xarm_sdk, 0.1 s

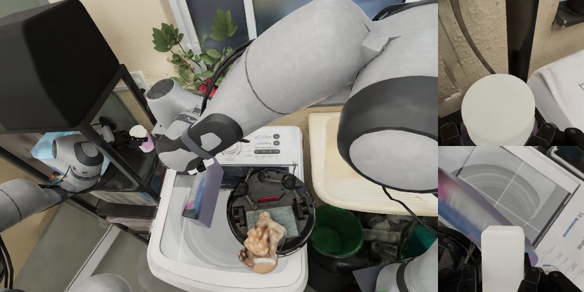R 463 125 374, 11 4 -99, 96 24 12, 50. L 763 397 299, 53 -56 -64, -73 -68 0, 75. Camera -18 -19 998, 65 8 -76, -16 -96 -23
right.set_servo_cartesian([463.4, 125.0, 373.8, 173.3, -0.9, 104.1])
right.set_gripper_position(479)
left.set_servo_cartesian([763.0, 397.1, 299.5, -179.6, -50.3, -47.3])
left.set_gripper_position(720)

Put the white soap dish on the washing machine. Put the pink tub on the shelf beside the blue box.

right.set_servo_cartesian([472.4, 177.5, 368.7, 173.4, 1.4, 104.5])
right.set_gripper_position(87)
left.set_servo_cartesian([763.8, 402.9, 290.5, -180.7, -49.8, -47.0])
left.set_gripper_position(334)
